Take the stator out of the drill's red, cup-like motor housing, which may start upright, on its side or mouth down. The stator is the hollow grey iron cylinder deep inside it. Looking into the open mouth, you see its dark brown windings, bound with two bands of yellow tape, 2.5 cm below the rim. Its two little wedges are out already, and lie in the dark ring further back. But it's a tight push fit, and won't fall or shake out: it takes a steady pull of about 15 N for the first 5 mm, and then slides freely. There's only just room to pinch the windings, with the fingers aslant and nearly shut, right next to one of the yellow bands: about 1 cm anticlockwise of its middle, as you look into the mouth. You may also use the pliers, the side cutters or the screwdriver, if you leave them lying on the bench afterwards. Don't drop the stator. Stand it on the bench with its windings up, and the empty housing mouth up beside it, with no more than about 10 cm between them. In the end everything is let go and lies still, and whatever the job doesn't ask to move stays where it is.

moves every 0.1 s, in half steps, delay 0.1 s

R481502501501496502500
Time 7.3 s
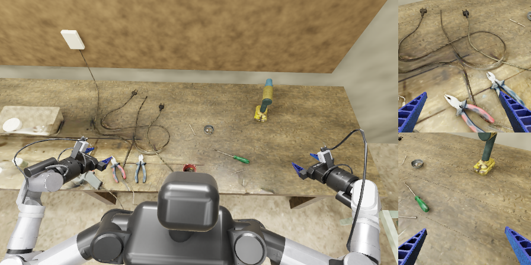C561 R620729345463555575590501543104e608679239 L389735354536561571590499456103e369697241

R464504501502490506500
R425508501505480511500
R396512502508474514500
R372516502508470519500
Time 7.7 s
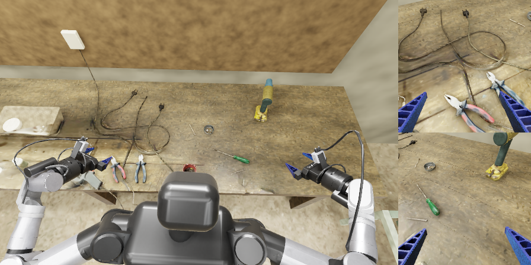C561 R606730345451550571584504555104e609681239 L389735354536561571590499456103e369697241

R363518503508466521500
R357520502508464521500
R358520499508466519500
R362528494509470516500
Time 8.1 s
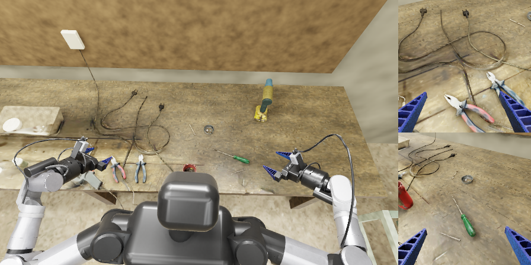C561 R577734346429537560567511573104e610686243 L389735354536561571590499456103e369697241

R364536490510470515500
R366548484511474512500
R370554481510476510500
R369556480510478510500
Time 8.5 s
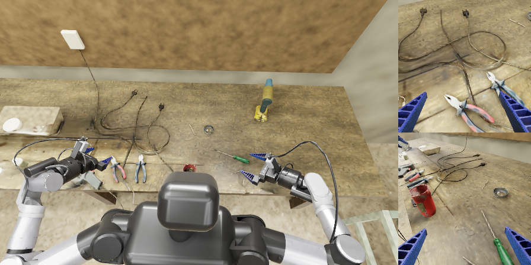C561 R551743343416526547551509586104e611695249 L389735354536561571590499456103e369697241

R369556480511478509500
R367554478511478509500
R371552480511478509500
R383548482510480508500
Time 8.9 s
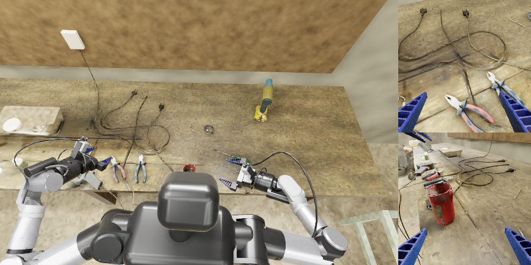C561 R524755339408518536537504593104e608711256 L389735354536561571590499456103e369697241

R392546485510482508500
R422534489506486505500
R449522494503492505500
R477510499
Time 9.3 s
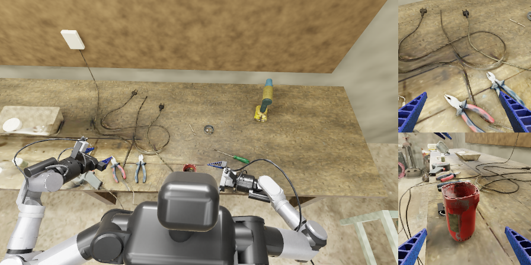C561 R508763337405512527527500596104e603724261 L389735354536561571590499456103e369697241

R493504497
hold
hold
R484506501499500498486
R471512503499502498486
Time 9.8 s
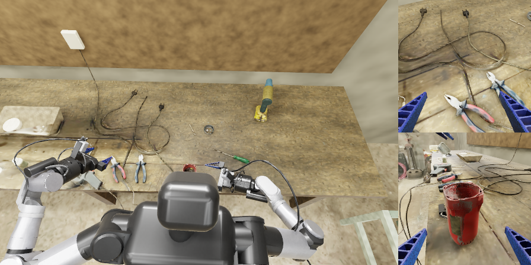C561 R506764337405513527528500596098e601727263 L389735354536561571590499456103e369697241

R443514506500502500485
R426518510498502501492
R425510511
R436506513
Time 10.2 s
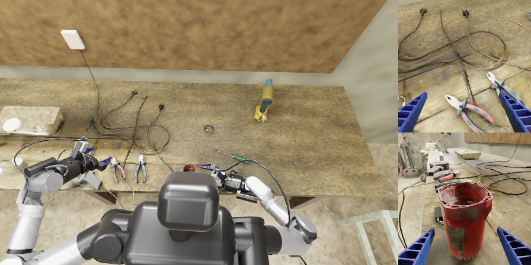C561 R493767339405513529529501596083e598731267 L389735354536561571590499456103e369697241

R459504511
R475504506
R489502505500500500460
R496500501500500500460
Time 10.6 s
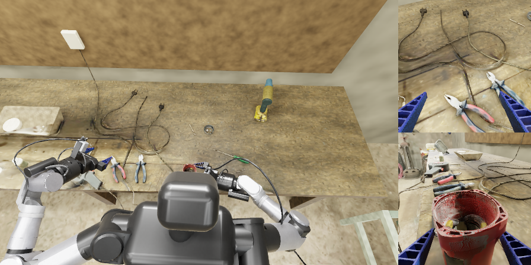C561 R487768341405513528529501596069e595734271 L389735354536561571590499456103e369697241

R500500500500500500460
R500500500500500500460
R500500500500500500460
R500500500500500500460
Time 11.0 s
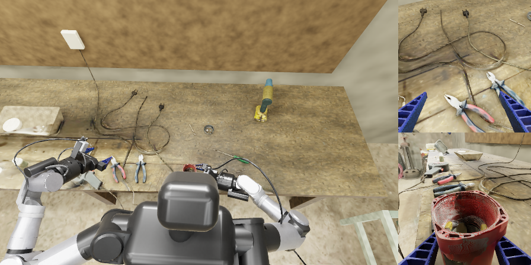C561 R487768341405513528529501596064e595734271 L389735354536561571590499456103e369697241

hold
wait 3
R500486503502502499490 L510508508497498492485
R498470504 L520514515493496483485
R492448523514504495490 L537528528488494469478
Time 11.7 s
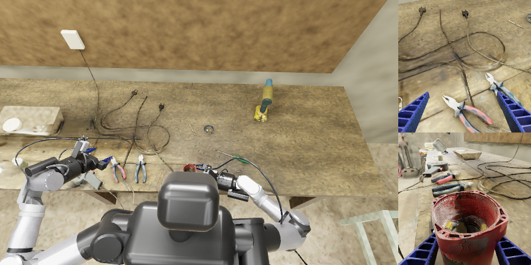C561 R488766341406514530530501595064e596731273 L392737356538561570590492457090e368697244

R485436542525508490490 L547538540486490459485
R481440567539514482490 L555548544481488452479
R476450580548518478490 L558550548479490449486
R473456590552520476490 L559550549479490449480
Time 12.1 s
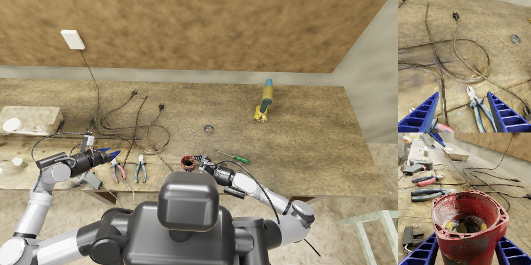C561 R485756355412516544539473588064e597722285 L403745364553553566584457467063e366699254

R471462591554520472490 L559550549480488451486
R474468589552520466490 L565536547472488453482
R474470589547520462490 L570522544465490454488
R476466588542520456490 L576498542459494458483
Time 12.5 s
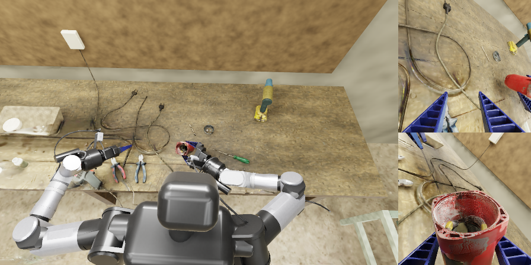C561 R481751374424516563540435564064e588708308 L416753374565545561565425486040e366705269

R478464586539522451490 L582488538450498460488
R476462585538524449490 L584472539446500462483
R476464585537524448490 L585468538445500463488
R480464583535524449490 L585466538448500463487
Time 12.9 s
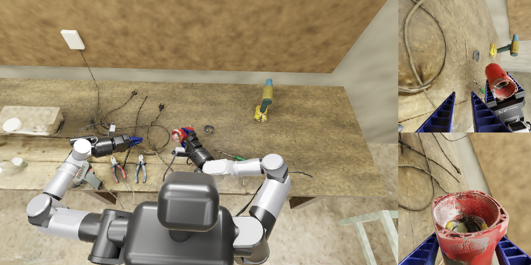C561 R477746392445523580518410539064e571701322 L434749381578545544540411521019e370707288

R481462581536524450490 L585468538448502463492
R485468566529518461490 L581476539454502469500
R489474551522514472490 L576478539463500475500
R499482533514510485490 L564488536475498481500
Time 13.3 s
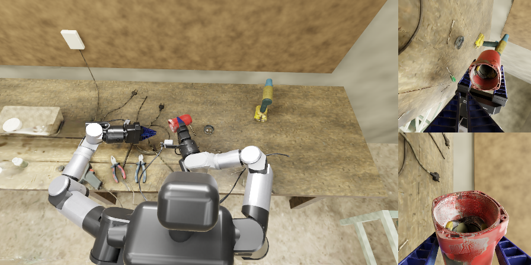C561 R474742405463520591494402520064e555698328 L451744388588538529519416551011e380711305

R497486517507504493490 L556494531484500487500
R500490507 L539500521490500492500
R500488503 L526500516493500497500
R500490503 L509502509
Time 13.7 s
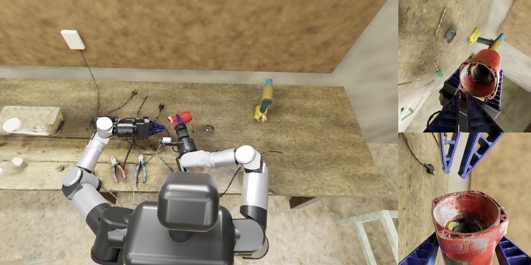C561 R474742406465520592491402518064e551698328 L460743393590534526514420559011e387714312

R500490503
R500490503
R500492503
R500494503
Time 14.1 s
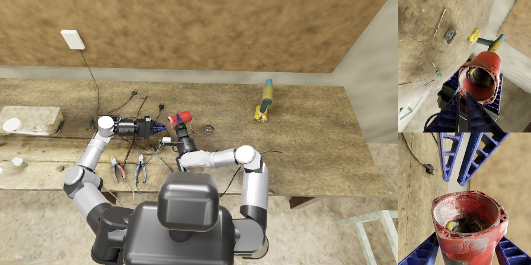C561 R474741406465519592491402517064e551698328 L460743393590534526514420559011e388714313

R500496503
hold
hold
hold
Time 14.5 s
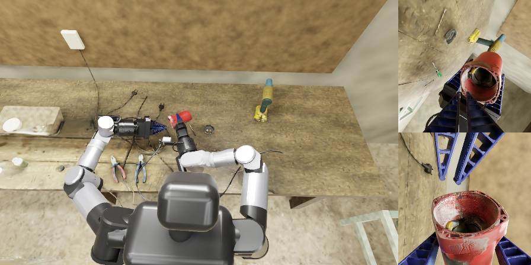C561 R474741407465519592491402517064e551698328 L460743393590535526514420559011e389714314

hold
L518500505498502497500
L536500509495502493500
L541500513497502495500
L534502518
L530502515
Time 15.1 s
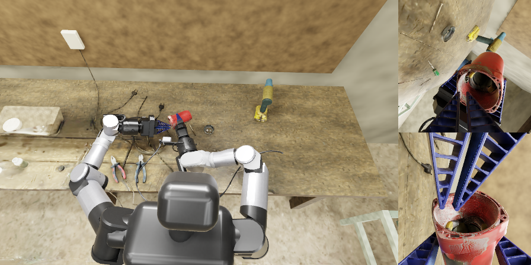C561 R474741407465519592491402517064e551698328 L467743395592533524513421560011e393715317

L528504512
L523504508
L522506507
L518506505
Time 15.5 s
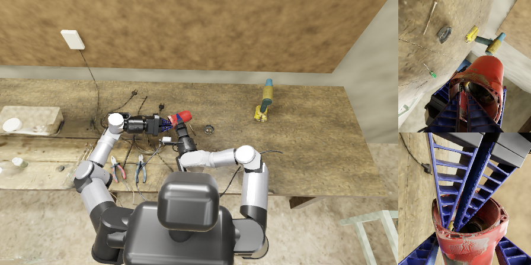C561 R474741407465519592491402517064e551698328 L472744398591532524512421560011e396715319

L517504503
L513504501
L513504501
L514504500
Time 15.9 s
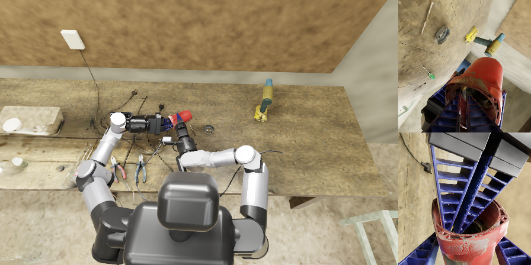C561 R475741407466519592491402517064e551698328 L474744399591532524512421560010e398715320

R495500496 L514504500
R494500495 L512504499500502500490
R492500496 L509504499500502500491
R492500496 L508502497500500500493
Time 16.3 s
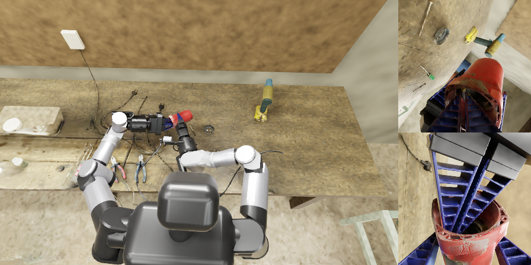C561 R475741407467519592491402517064e551698328 L475744399591532524512421560008e399715321

R491500494 L507502495500500500493
R491500494 L505502497500502500493
R491500494 L505502497
R491500494 L505502497
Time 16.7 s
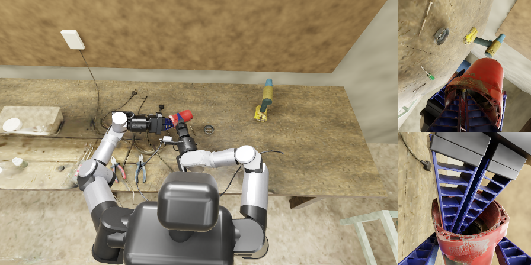C561 R475741407467519592491402517064e551698328 L475744399591533524512421560008e399715321

R491500494 L507502495
R491500494 L505502497
R491500494 L505502497
R491500494 L505502497
R491500494 L506502498
R492500496 L506502498
R492498496 L501508492
R491498494 L497512485500500497493
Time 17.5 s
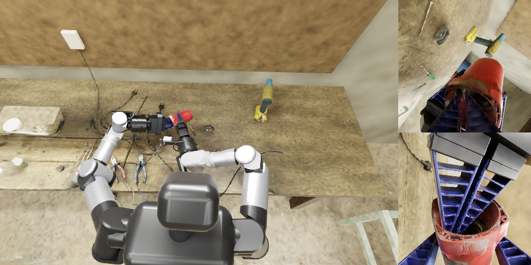C561 R475741407467519592491402517064e551698328 L475744399591533524512421560008e399716320

R492498496 L495516482
R497496500 L496520481500500497493
R500494503 L501522480
R502494503 L501526477499500498493
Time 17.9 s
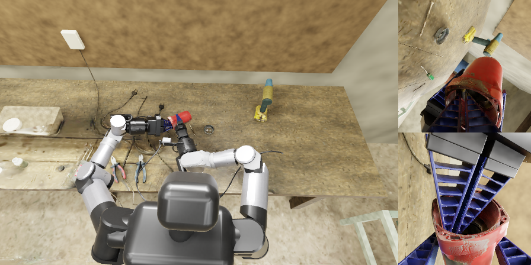C561 R473742406465520591490402518064e551698328 L473745398592530527509420559007e396718318

R503490505 L500524478
R505488507 L497522478
R507486510 L496520481498504504494
R510484510 L496520481496504505494
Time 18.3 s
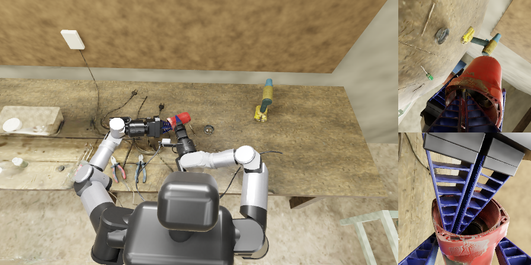C561 R472743405464521591490402519064e551699328 L472746397592528528507419559007e395719316

R512484514504504502490 L496518481496506505494
R515486514506504501490 L493520480498506504494
R516486516504506499490 L493520480498504504494
R519486516504506499490 L495522479495504503494
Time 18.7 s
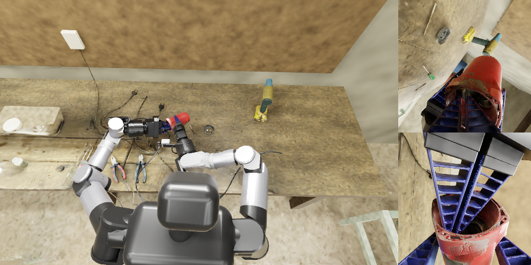C561 R471743404462520590491402518064e551699328 L470745396592529528508419559007e394718316

R521486517504508499490 L495520479495504503494
R523484518504508499490 L495520479497506502494
R525486519504508499490 L493520480497506502494
R527486520504508499490 L493522480495504503494
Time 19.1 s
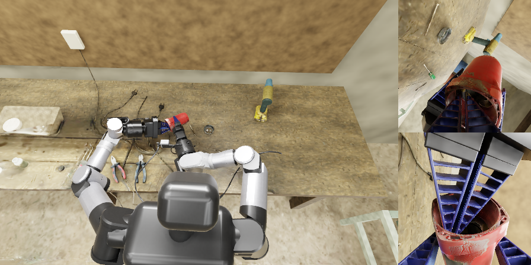C561 R470742404462521590491402519064e550699328 L469745395592529527508419559007e393718315

R528486522504508499490 L493522480496504505494
R530486523504508499490 L493522480496504505494
R530486523506510498490 L493522480496504505494
R533486523506510498490 L492522479495504503494
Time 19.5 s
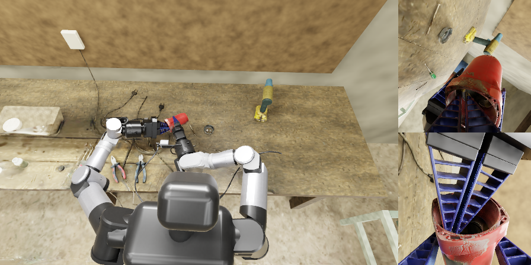C561 R469742403461521590491402519064e551699328 L468745395592530527509420559007e392718315

R534486525504510499490 L492522479497506502494
R536488526504510499490 L490522478495506503494
R536488526504510499490 L490524478496504505494
R520488515504506499490 L492522481496502505494
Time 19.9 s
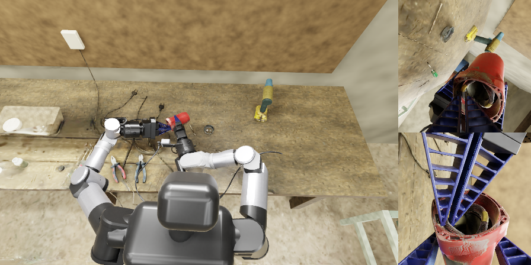C561 R471742405463520591491402518064e551699328 L467745394592530526510420559007e391718314

R519488513504506499490 L492522481
R518488515504506499490 L492522481
R518488515503506498490 L494522485
R519488516503506498490 L497522485
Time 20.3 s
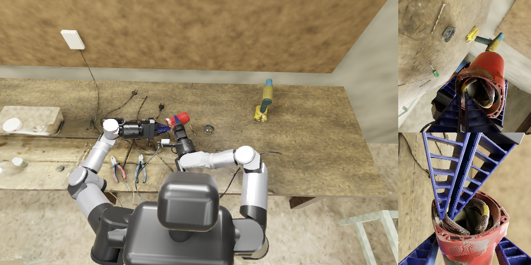C561 R471742405463520591491402518064e551699328 L465746393591531526510420560007e390718313

R518486515504506499490 L498520487
R518486515503506500490 L498520487
R518486515503506500490 L498520487
R518486515504504499490 L499520488
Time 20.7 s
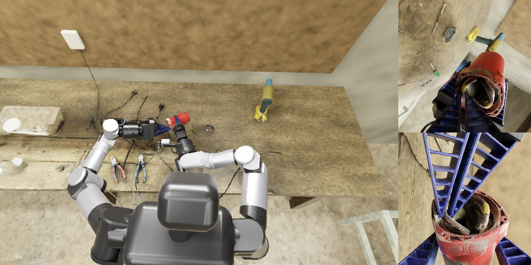C561 R472743405464521591491402519064e551699328 L465746393591531526510420560007e390718313

R518486515504504499490 L499520488
R518486515504506499490 L499520488
R518486515504506499490 L501520487
R516486513504506499490 L501520487
R516486513504506502490 L492514489497498502494
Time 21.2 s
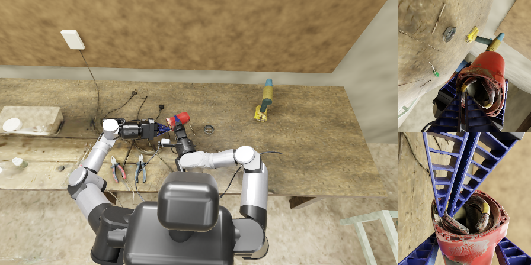C561 R472742405463521591490402518064e551699328 L465746393592531526510420560007e389718312

R518488515504504502490 L486506490498490501494
R516488513 L484502491498494501494
R519492513502506499490 L484502494
R518494512502506499490 L486502498
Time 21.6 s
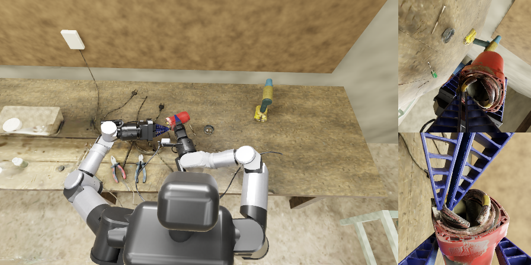C561 R472741405464519591491402517064e551699328 L463744392591531529508421560007e387718309

R510496508 L487500499
R505498504 L494504499504492492522
L500506500510486483522
R499506498 L505506497513482474516
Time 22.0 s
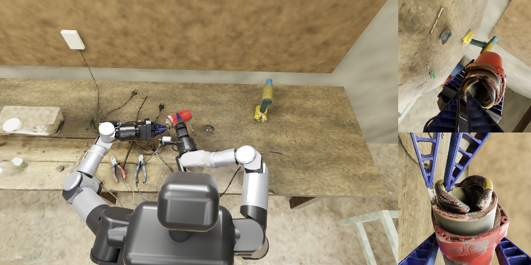C561 R475739407466518592492402516064e552699328 L462745392590525534501418558026e386721306

R494510495 L506500498517478469500
R497508495 L506504498513480474500
R498506497 L510504500511484478500
R499504498 L513496508509490484500
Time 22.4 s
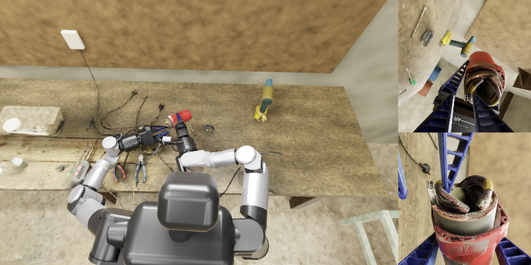C561 R474740407465518592492402516064e552699328 L464745392588503548478414547027e388732298

R499504498 L515500507501496492500
L511494512
L514496512
L509498509502498499472
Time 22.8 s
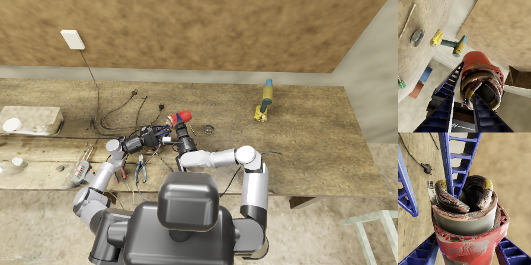C561 R474740407465519592491402517064e552699328 L467745394587500550474415546027e391736297

L504500502500498500472
L500500500500500500486
L499500498500500500489
L500500500500500500489
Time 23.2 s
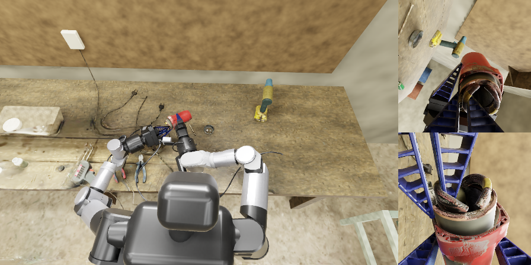C561 R474741407465519592491402517064e552699328 L467745394587500550474415545012e391736298

L500500500500500500489
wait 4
L494500495
L487500492
L471500483
L460500477
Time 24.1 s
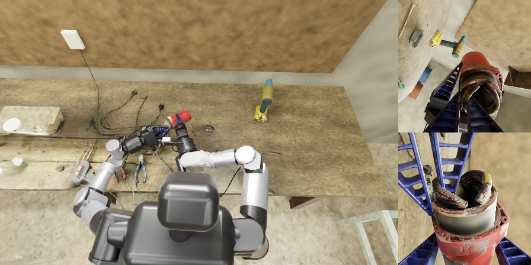C561 R473740406465519592491402517064e551699328 L464745393587500550474415546011e390735296

L454500473
L452498473
R505506497493496507490 L459500473496500508490
R506514488486492515490 L467500474491502516490
